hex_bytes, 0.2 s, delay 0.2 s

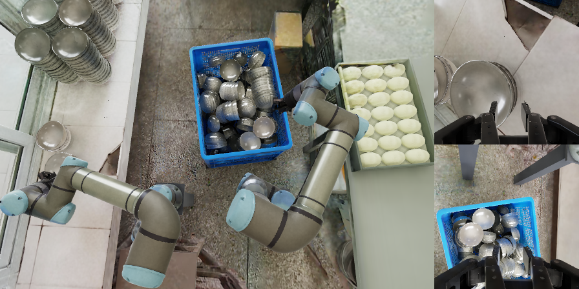R 237 1026 395, -34 94 2, -94 -34 5, 36. L -706 1067 85, -18 94 29, 50 34 -80, 37. Camera 1343, -2 97 23, 100 2 0

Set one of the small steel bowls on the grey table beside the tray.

80080080080080080097C807805891800800800A16
